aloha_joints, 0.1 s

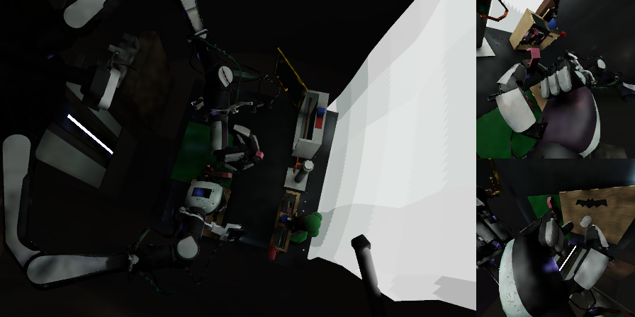R joints -22 -59 78 -102 62 3, 395 -152 71, -17 -1 -99, -1 -100 1, 28, tips 19 99 73, 20 46 77, 16 74 8, 35 72 0, 52 73 -14. L joints 23 -65 61 62 -29 91, 494 2 167, 68 -19 -70, -11 -98 16, 22, tips 33 -93 68, 30 -43 69, 21 -72 11, 36 -69 -3, 50 -67 -14. Camera 531 -268 1162, -7 25 -97, 97 26 0
[0.409, -1.127, 1.070, 1.080, -0.507, 1.596, 0.24, 0.033, -0.093, 0.068, 0.030, -0.043, 0.069, 0.021, -0.072, 0.011, 0.036, -0.069, -0.003, 0.050, -0.067, -0.014, -0.382, -1.025, 1.356, -1.779, 1.077, 0.053, 0.29, 0.019, 0.099, 0.073, 0.020, 0.046, 0.077, 0.016, 0.074, 0.008, 0.035, 0.072, 0.000, 0.052, 0.073, -0.014]

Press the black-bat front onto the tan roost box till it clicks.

[0.447, -1.223, 1.176, 0.908, -0.510, 1.865, 0.00, 0.033, -0.093, 0.068, 0.030, -0.043, 0.069, 0.021, -0.072, 0.012, 0.036, -0.069, -0.003, 0.050, -0.067, -0.014, -0.382, -1.025, 1.356, -1.779, 1.077, 0.053, 0.36, 0.019, 0.098, 0.073, 0.020, 0.046, 0.077, 0.016, 0.074, 0.008, 0.035, 0.072, 0.000, 0.052, 0.073, -0.014]
